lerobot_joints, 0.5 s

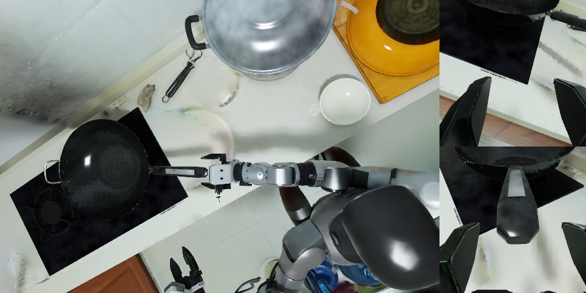R joints -85 41 17 43 8 38 3, 243 317 175, 37 87 -33, 91 -41 -5, 68. L joints 44 46 95 12 -46 49 -63, 46 487 196, 87 25 -42, 36 -92 19, 54. Camera 246 126 845, 6 18 -98, -41 -89 -19
{"right_j1.pos": -85.1, "right_j2.pos": 40.6, "right_j3.pos": 17.2, "right_j4.pos": 43.5, "right_j5.pos": 8.2, "right_j6.pos": 37.8, "right_j7.pos": 2.8, "right_grip.pos": 83, "left_j1.pos": 44.2, "left_j2.pos": 45.8, "left_j3.pos": 94.8, "left_j4.pos": 11.9, "left_j5.pos": -46.1, "left_j6.pos": 49.1, "left_j7.pos": -63.4, "left_grip.pos": 66}

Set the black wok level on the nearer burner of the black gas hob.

{"right_j1.pos": -76.1, "right_j2.pos": 36.3, "right_j3.pos": 27.7, "right_j4.pos": 20.2, "right_j5.pos": 11.3, "right_j6.pos": 52.9, "right_j7.pos": 0.2, "right_grip.pos": 83, "left_j1.pos": 44.2, "left_j2.pos": 45.8, "left_j3.pos": 94.9, "left_j4.pos": 11.9, "left_j5.pos": -45.9, "left_j6.pos": 49.2, "left_j7.pos": -63.5, "left_grip.pos": 67}
